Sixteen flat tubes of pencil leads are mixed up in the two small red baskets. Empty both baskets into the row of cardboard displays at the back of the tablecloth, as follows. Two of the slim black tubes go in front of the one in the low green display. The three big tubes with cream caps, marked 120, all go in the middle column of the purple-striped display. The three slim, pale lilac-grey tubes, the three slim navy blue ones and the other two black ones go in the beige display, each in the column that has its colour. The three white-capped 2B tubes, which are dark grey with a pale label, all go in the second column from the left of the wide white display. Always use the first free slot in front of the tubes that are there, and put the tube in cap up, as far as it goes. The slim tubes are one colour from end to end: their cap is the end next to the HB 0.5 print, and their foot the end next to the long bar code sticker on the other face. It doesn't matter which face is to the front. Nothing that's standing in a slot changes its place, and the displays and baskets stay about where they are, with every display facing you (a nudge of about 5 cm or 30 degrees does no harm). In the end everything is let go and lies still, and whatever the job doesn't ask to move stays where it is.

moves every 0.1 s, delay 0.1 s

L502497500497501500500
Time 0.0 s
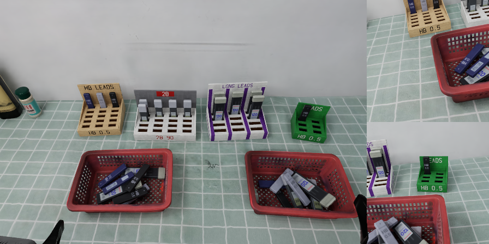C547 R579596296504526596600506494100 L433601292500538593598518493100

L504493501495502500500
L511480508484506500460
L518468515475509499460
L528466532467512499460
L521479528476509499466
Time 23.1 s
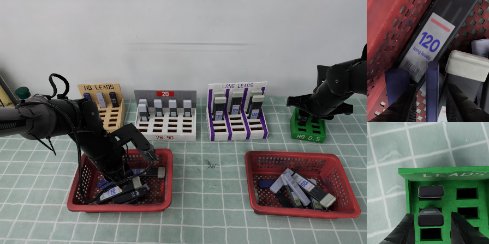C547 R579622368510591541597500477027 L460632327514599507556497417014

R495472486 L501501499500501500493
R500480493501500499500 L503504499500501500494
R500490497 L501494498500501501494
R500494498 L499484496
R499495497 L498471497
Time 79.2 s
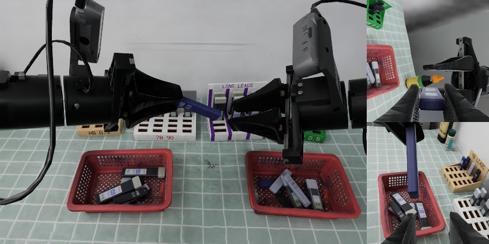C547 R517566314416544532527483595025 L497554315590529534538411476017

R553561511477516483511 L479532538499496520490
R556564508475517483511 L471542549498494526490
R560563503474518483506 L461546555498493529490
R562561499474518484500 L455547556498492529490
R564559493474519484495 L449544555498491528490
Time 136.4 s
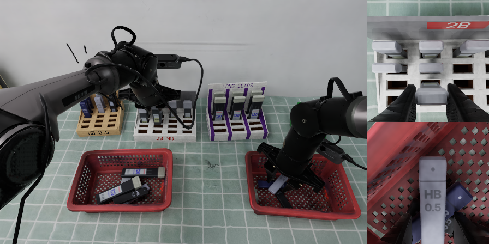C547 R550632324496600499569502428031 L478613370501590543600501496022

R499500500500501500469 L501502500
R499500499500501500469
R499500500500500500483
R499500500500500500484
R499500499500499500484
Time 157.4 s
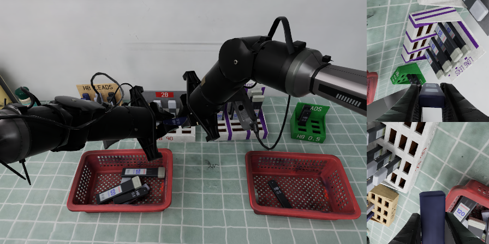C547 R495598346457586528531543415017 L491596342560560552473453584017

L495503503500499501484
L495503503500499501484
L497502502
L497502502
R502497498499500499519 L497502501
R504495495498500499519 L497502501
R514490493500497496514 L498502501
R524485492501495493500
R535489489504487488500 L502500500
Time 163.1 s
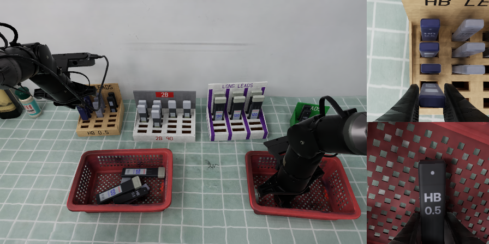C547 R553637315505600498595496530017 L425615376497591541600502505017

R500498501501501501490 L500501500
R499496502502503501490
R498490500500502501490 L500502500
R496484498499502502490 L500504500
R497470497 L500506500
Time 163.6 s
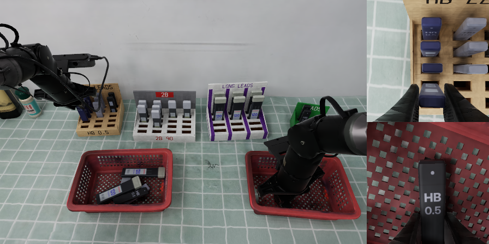C547 R553636315505600498596496529017 L424616376496591541600502504017

R497458498 L500509501
R498453501500499501490 L501510501
R501453503501498499490 L502511501
R501463502 L502509501
R500472501 L502507501
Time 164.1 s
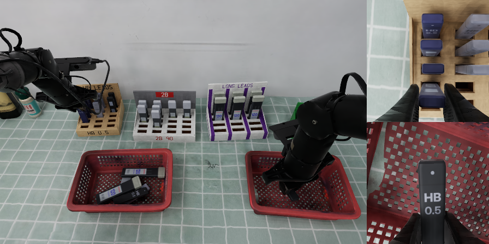C547 R553623315505600499596496529017 L424619376496591540600502505017

R500483500 L503505501
R499488500 L503503500
R499491500 L503502500
R499491501 L503501501
R499491501 L503501501
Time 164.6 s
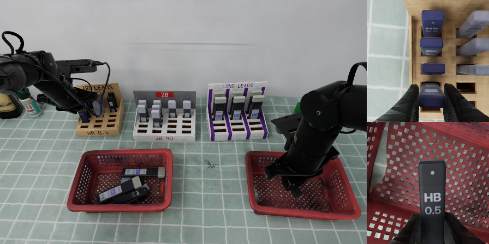C547 R553619315505600498596495529017 L424620376496591540600502505017

R499491501 L502501500
R499493501
R499496500
hold
hold
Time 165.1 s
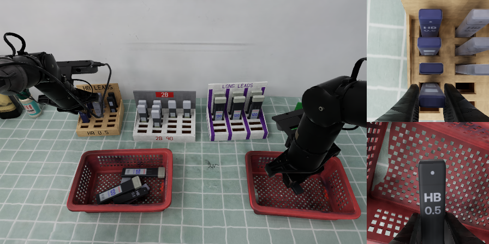C547 R553617315505600499595495530017 L425621376496591541600502504017

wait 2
R498498505502497499490 L501501501
R497497509504495497490 L500503501
R490489528513486490490 L500507501
R485483545522478484490 L500511500
R472478558529473481490 L500511500
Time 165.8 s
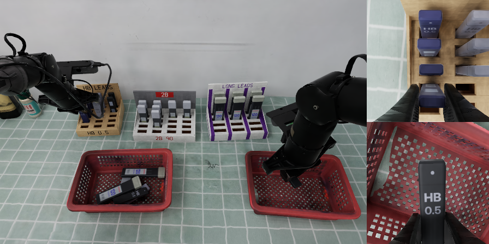C547 R552615318509600504593491536017 L425621376496591541600502504017

R462476563533471482490 L500508500
R448477559533470486490 L500505500500500499514
R438478552532469489490 L500502500500500499511
R428482539529469493490 L501495495499500499507
R422486529526469495490 L501488490
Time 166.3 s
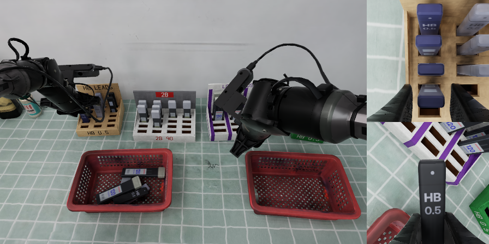C547 R534606342518581555561447558017 L425623376496591541600503504027

R418492516522469498490 L499478485498498498500
R415497506519468499490 L497468481498496497500
R425503497513472501490 L509476480497495492500
R436507491509476501490 L522488480497495487500
R457508492504484501490 L542499472492490475500
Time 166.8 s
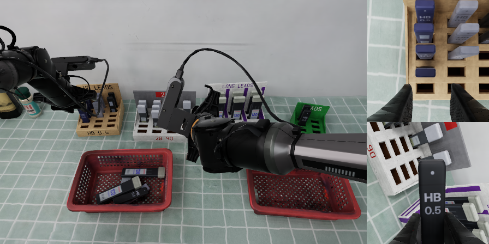C547 R504603347491562578532428561017 L427615371499591541600499505027

R476507495502491501490 L557503464488485465500
R489505498500496502490 L570497459485481458513
R494504499 L575490459484480455513
R496505499 L575479461483478452506
R497505499 L574470464482477450500
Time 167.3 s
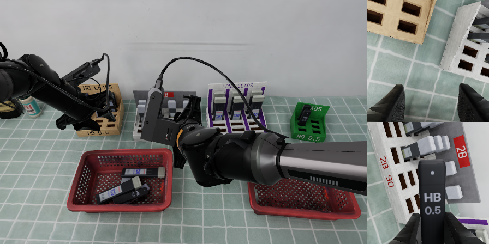C547 R496604346482559579526426562017 L451614357535589530585456530039

R497505499 L567462470482478451500
R497505499 L560458476483479453500
R498505499 L542464484488485465500
R499504500 L527472491492490476500
R500503500 L514482495496495487500
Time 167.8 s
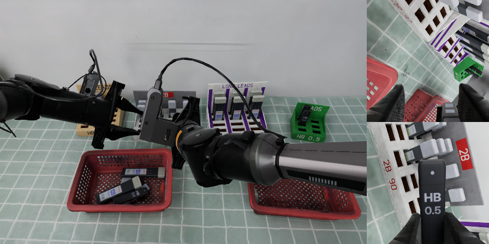C547 R495605345481560578527427563017 L473602348570564532536430561039

R501502500 L508489497498498492500
L505493497499500495500
L504494497499501496500
L504494497499501497500
L504494497499501497500
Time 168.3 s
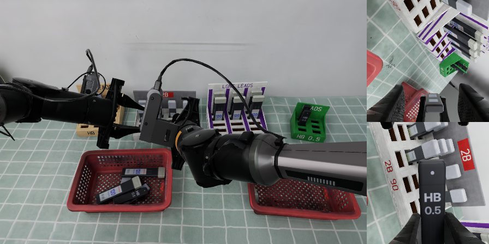C547 R495605345481560578527427563017 L475600348573559533529429564039

L503495498
L502496499
L501498500
hold
hold
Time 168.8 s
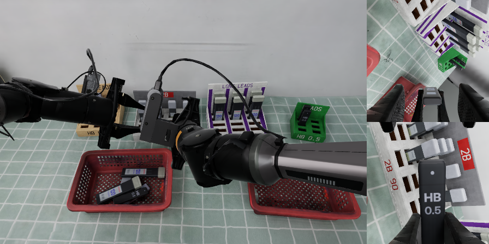C547 R495605345481560578527427563017 L476598347575558532527429565039

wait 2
L501501502501498502500
L502502504501496503500
L509507503500496503500
L516513501499497503500
L521515500500499503500
L522514499501500503500
L515513500
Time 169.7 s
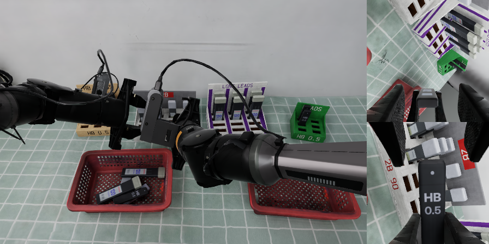C547 R495605345481560578527427563017 L483599347573559534528429564039

L509512501
L505507499499500500500
L504502497498500499500
L502502497498500499461
L502503497498500500461
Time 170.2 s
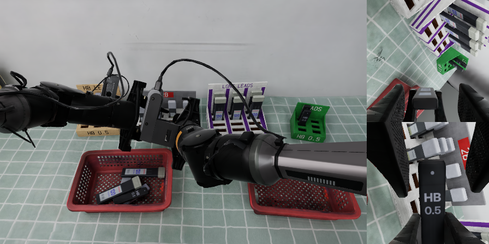C547 R495605345481560578527427563017 L487600347573559534528428564032

L502503497499501500477
L502501499500500500484
L502501499500500500484
L502502499499500500484
L501501499
L501501499
R500498498500501501519 L501501499
R500496497499502502519
R508489490500503500515
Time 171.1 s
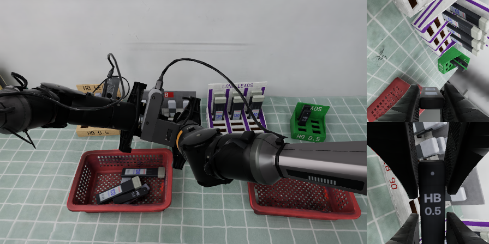C547 R495605346481560578527427563027 L487601346573559534527429565017

R516483484500504498500
R531478486499508500500 L498501501501501501490
R542477490497512503500 L498500501
R560479495494518506500 L495497505505508507490
R575481499491523508500 L492494508509515514490
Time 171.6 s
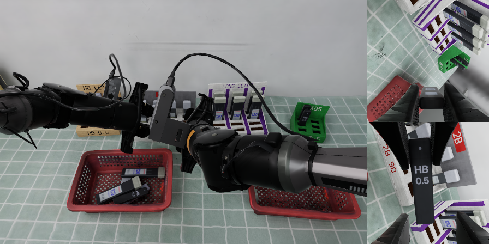C547 R503599340485562577532429563035 L488601346573559533528429565017

R584484495489527509500 L479496517515523528490
R585487489488528510500 L464502525518526539490
R582491479487527512500 L446507535519524547490
R580493472486527513500 L434510542519520551490
R574496461485526516500 L428509547519515550490
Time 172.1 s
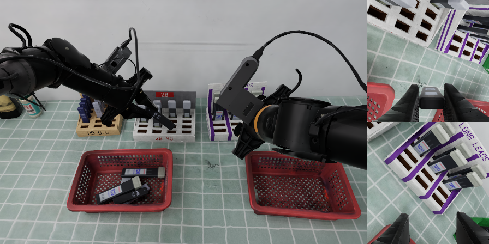C547 R535593336502572569563445555035 L477599355552581527575442531017

R569499453485526518500 L426506550518513548490
R558502442485526522500 L434503547516510541490
R550504435485525525500 L442502543514509536490
R533504436487521527500 L457509532510506525490
R519504440489517527500 L469516524508505516490
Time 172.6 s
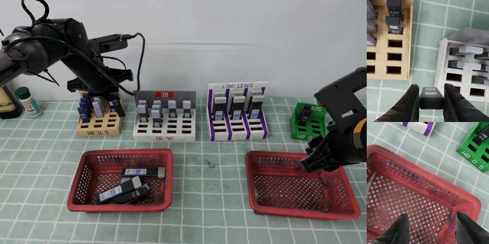C547 R560592316503586552591477534035 L451603371505592539599491507017

R507503458493511519500 L480519516506502508490
R501502475496506512500 L487521511504501504490
R499500488498502506500 L492515508503501502490
R499499494499501503500 L494508507503501502490
R499499497 L495503506503500502490
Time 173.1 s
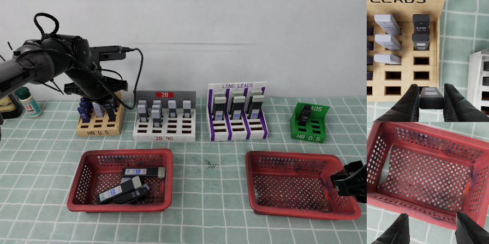C547 R563592303491589545597498522035 L446610374498591542600500504017

R500499497 L495500506503500501490
R500499498 L495500506
R500499498 L496500505
R500499498 L496500505
L497500504
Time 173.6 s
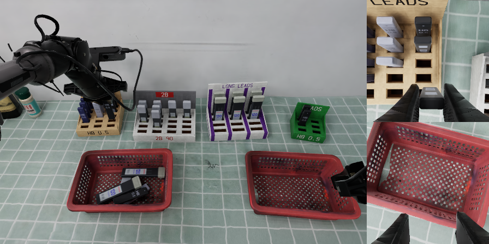C547 R563592302491589545598499522035 L445610375498590543600500504017

L498500503
L499501501
L499500501
hold
hold
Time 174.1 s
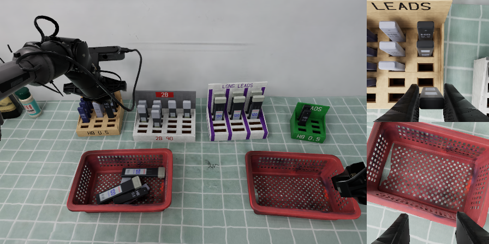C547 R563592302490589545598500522035 L444611376498590544600501504017

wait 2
L500499501499500501490
L499499501
L498500508
L498500515
L497502516
L497504512
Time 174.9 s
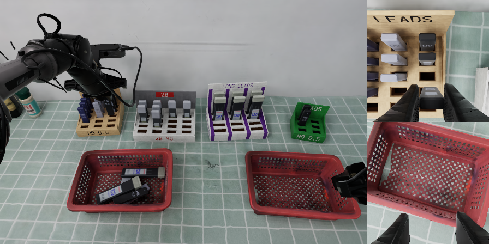C547 R563592302490589545598500522035 L444611380497590544600502504017

L499507507500500500490
L500509505
L501508503501498499490
L501506503502497498490
L501504502501499499490
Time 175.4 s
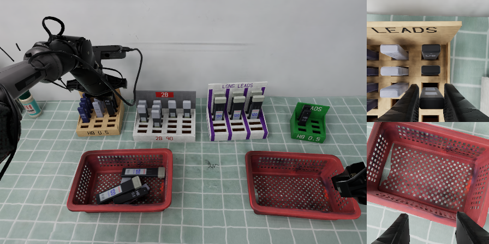C547 R563592302490589545598500522035 L443614382496590544600502504017

L501502501501501500490
hold
hold
hold
hold
